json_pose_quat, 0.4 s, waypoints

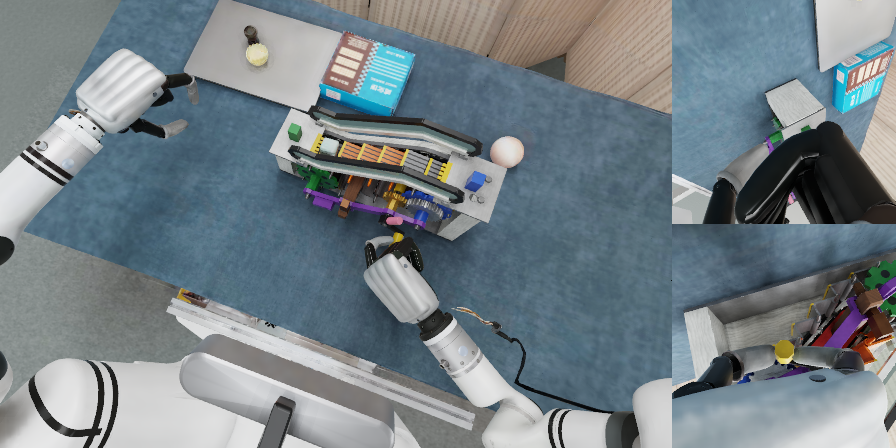R 293 -61 118, 78 13 -61, 8 95 31, 13, tips 3 101 116, -8 117 144, -14 81 85, -30 80 74, -46 82 66. L 360 312 215, 27 -55 -79, 87 -22 45, 30, tips 8 96 123, 27 122 145, 22 86 74, 40 82 70, 57 84 62. Camera 138 -5 751, 24 8 -97, 33 -94 1
{"right": {"position": [0.293, -0.061, 0.118], "rotation": [0.424, 0.104, 0.891, 0.125], "gripper": 0.013, "thumb": [0.003, 0.101, 0.116], "index": [-0.008, 0.117, 0.144], "middle": [-0.014, 0.081, 0.085], "ring": [-0.030, 0.080, 0.074], "little": [-0.046, 0.082, 0.066]}, "left": {"position": [0.360, 0.312, 0.215], "rotation": [0.319, 0.779, 0.538, -0.048], "gripper": 0.030, "thumb": [0.008, 0.096, 0.123], "index": [0.027, 0.122, 0.145], "middle": [0.022, 0.086, 0.074], "ring": [0.040, 0.082, 0.070], "little": [0.057, 0.084, 0.062]}}

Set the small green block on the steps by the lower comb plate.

{"right": {"gripper": 0.000, "thumb": [0.003, 0.101, 0.117], "index": [-0.008, 0.116, 0.143], "little": [-0.046, 0.082, 0.067]}, "left": {"position": [0.351, 0.348, 0.200], "rotation": [0.365, 0.700, 0.613, -0.044], "gripper": 0.036}}
